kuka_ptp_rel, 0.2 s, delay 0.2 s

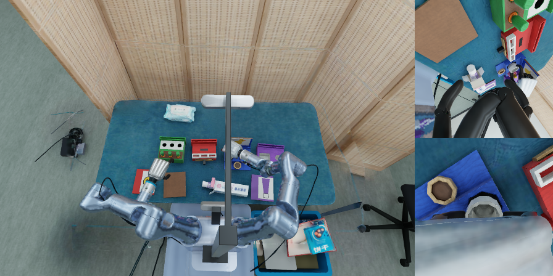R joints 67 -88 -5 -69 -78 42 -19, 453 -91 58, 0 1 -100, 50 86 1, 49, tips -10 92 122, -25 130 144, -25 80 84, -39 82 69, -57 80 62. L joints -21 -72 12 -111 84 89 33, 307 234 170, 17 -67 -72, 87 -24 43, 61, tips 32 85 126, 57 134 144, 46 80 85, 53 84 62, 67 80 48. Camera -134 30 1366, 47 1 -88, 3 -100 0

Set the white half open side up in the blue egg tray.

R: PTP_REL {A1 -0.22, A2 -1.26, A3 -0.25, A4 1.78, A5 -0.60, A6 0.19, A7 0.82}
R: GRIP(38.3)
L: GRIP(67.0)
